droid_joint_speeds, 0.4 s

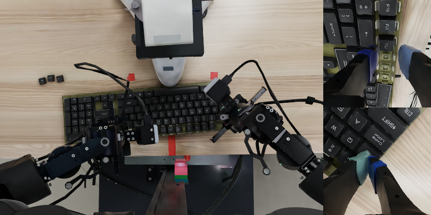R joints 6 46 -48 99 33 0 -46, 197 -135 39, 20 17 -97, 70 -71 2, 0. L joints -17 -46 66 110 -19 -19 68, 136 125 48, 3 -2 -100, -100 -7 -3, 21. Camera 147 -7 853, 7 4 -100, -1 -100 -4

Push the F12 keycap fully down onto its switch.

[0.00, 0.00, 0.00, 0.00, 0.00, 0.00, 0.00, 1.00, -0.01, 0.00, 0.00, -0.01, -0.01, 0.00, 0.00, 0.83]
